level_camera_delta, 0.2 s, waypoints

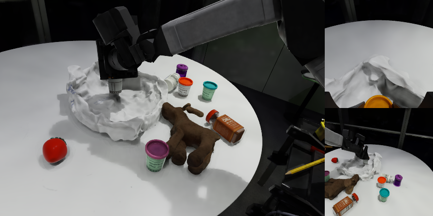R -106 280 550, -36 43 83, 92 -1 40, 46. Camera 360, 8 56 82, 99 -14 0

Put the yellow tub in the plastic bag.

R504499503500503501456
